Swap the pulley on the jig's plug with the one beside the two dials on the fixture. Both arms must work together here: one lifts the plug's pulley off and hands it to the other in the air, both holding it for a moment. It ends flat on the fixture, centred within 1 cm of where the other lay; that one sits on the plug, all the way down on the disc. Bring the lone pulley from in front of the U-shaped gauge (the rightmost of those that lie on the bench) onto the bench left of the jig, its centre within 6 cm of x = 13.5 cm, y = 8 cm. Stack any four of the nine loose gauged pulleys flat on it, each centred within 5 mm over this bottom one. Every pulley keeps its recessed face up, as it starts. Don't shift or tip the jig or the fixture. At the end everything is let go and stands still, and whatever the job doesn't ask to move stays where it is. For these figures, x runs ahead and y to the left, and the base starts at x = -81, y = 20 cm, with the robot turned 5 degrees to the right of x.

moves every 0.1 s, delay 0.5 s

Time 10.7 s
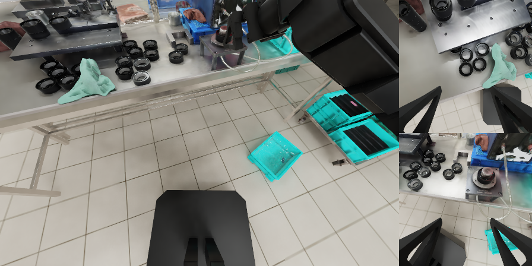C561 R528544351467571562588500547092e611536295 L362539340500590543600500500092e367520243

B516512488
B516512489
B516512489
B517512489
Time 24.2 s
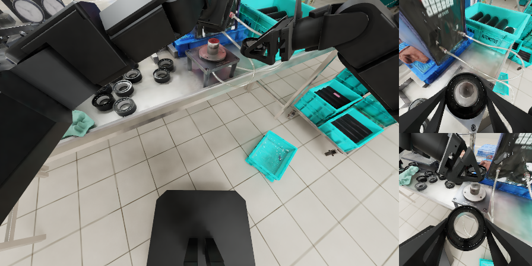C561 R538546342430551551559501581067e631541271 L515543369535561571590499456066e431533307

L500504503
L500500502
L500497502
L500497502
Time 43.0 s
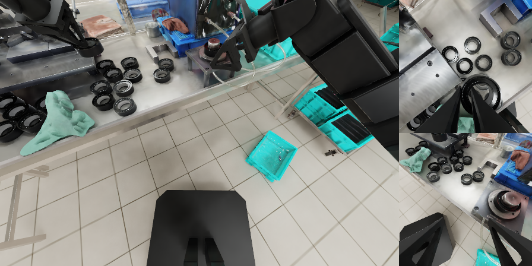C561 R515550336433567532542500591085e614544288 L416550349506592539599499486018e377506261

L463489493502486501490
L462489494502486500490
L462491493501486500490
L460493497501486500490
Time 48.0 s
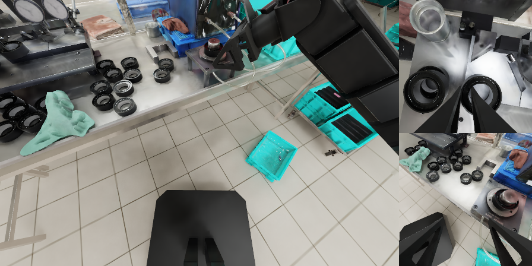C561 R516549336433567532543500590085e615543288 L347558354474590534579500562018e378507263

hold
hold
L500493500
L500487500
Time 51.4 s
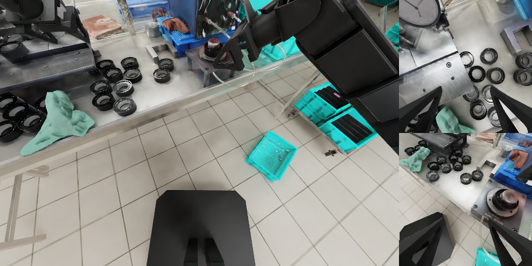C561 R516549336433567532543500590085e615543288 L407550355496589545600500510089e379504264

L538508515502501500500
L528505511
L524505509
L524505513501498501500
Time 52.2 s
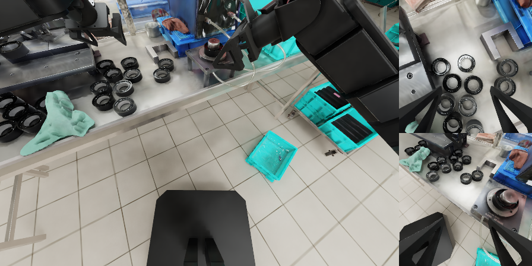C561 R516549336433567532543500590085e615543288 L430556364496588547600499509089e390508281

L532506515501498501500e526511523
L526506510e519511517
L527507507
L525503509
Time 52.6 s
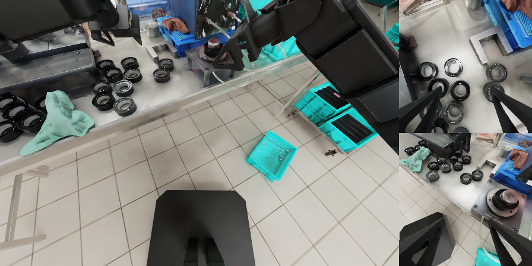C561 R516549336433567532543500590085e615543288 L441558369496587549600500510089e397510289

L533503511500499499500
L526502507
L520511506498499500500
L517518507496497500500
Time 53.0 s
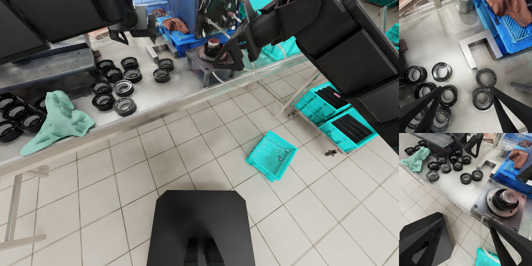C561 R516549336433567532543500590085e615543288 L451559374494586550599501511089e406512296

L518519506495499500500
L513519502496500499500
L500519501497499499500
L497521500497499500500
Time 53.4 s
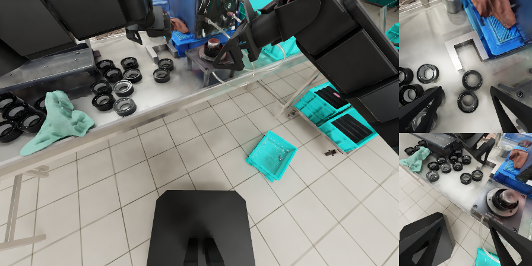C561 R516549336433567532543500590085e615543288 L462560376494587549599500512089e414513301

L498517500
L501511501499500500500
L502510500
L501511499
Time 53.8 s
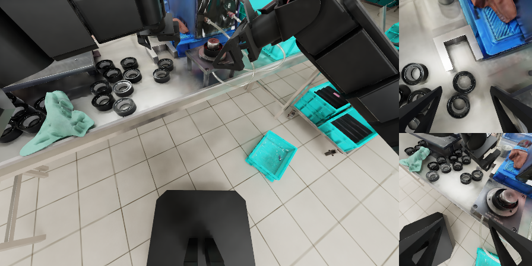C561 R516549336433567532543500590085e615543288 L468566378494589545599500513089e421516304

L501510499
L501509499
L501508500
L502505500
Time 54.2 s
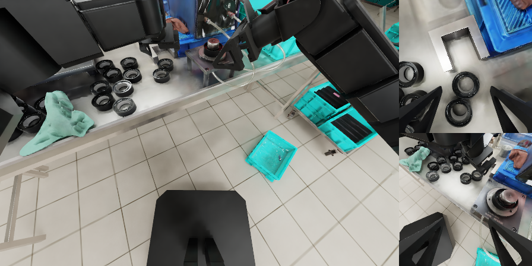C561 R516549336433567532543500590085e615543288 L467572378494590543599500514089e421519305

L502503500
hold
hold
hold
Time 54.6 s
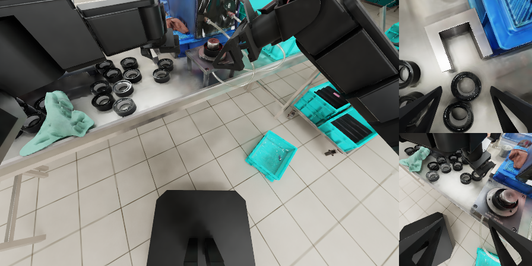C561 R516549336433567532543500590085e615543288 L467575378493590543599501514089e421521305

L501503500
L500504500
L500508500
L499511501
L499513500
L499513500
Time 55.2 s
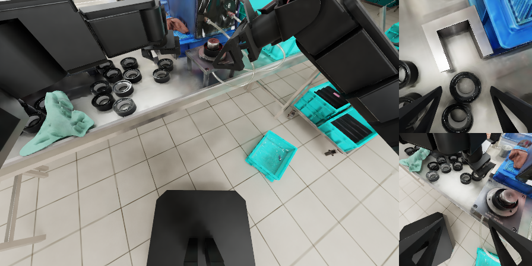C561 R516549336433567532543500590085e615543288 L467576378494590543599500514089e421522305

L500509501
L500506501
L500502501
hold
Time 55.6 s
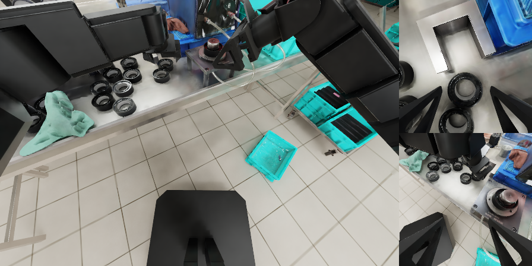C561 R516549336433567532543500590085e615543288 L467580378494590543599500514089e422524305

L500500500499500500465
L500499500499500500465
L499499500500500500479
L500499500500500500489
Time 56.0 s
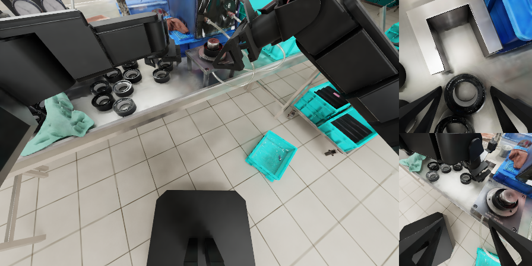C561 R516549336433567532543500590085e615543288 L467583379494590542599500514089e422526305

L500499500500500500489
L500499500500500500489
L500493500
L500486500
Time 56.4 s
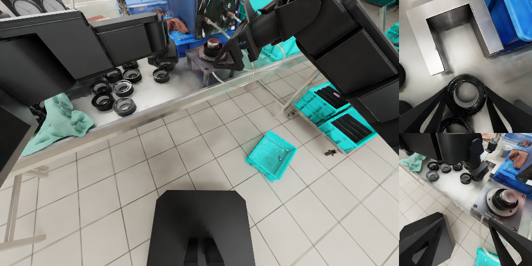C561 R516549336433567532543500590085e615543288 L467584379494590542599500514066e422526305

L501473498
L501460499
L509460488503506500490
L512472476502510500490
L506486478501508500490
L507493476501507501490e486501493
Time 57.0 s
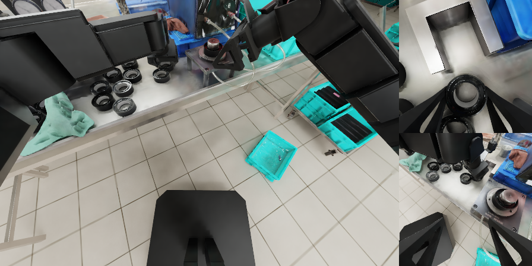C561 R516549336433567532543500590085e615543288 L467582378494591540599500515066e422525305

L510494471501508501490e486503493
L516498463500511499490
L509500474500508499490
L508499475501508500490
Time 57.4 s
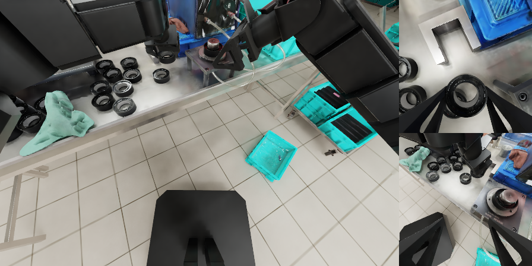C561 R516549336433567532543500590085e615543288 L472571373498591542600499508066e420519304

L510498471501508500490
L514500463500511500490
L513508466500511500490
L509515469500509500490
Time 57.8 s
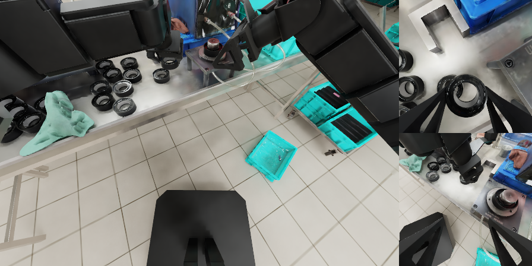C561 R516549336433567532543500590085e615543288 L476570362501591542600500497066e416519302

L502524480499505501490
L499527490
L496523497
L496520498
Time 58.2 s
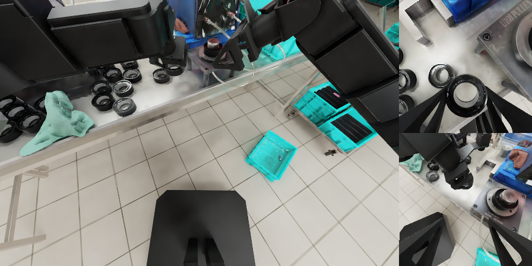C561 R516549336433567532543500590085e615543288 L482569352507590542599499485066e414520301

L496513500
L496509502
L495504502
L496501502
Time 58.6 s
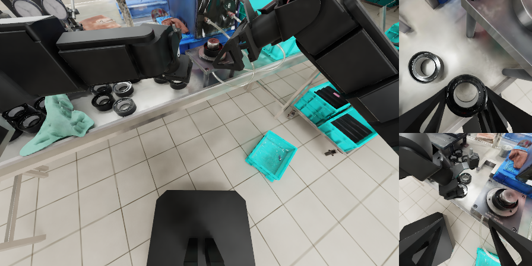C561 R516549336433567532543500590085e615543288 L484578345510591541598499479066e413526300

L496500502501499500522
L496500502501499500522
L496501501501499501516
L496502500
